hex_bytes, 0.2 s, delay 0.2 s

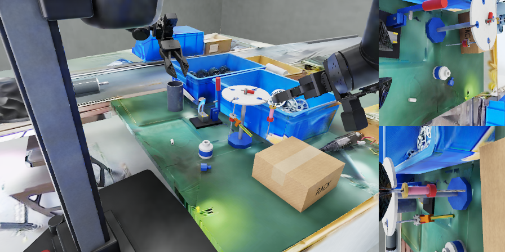R 256 311 689, -44 60 67, -84 -1 -54, 3. L -35 340 985, 33 57 -75, -91 0 -41, 34. Camera 523, 0 50 86, 100 0 0

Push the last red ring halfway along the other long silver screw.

7FA800804800800800FFF800800800800800800A18
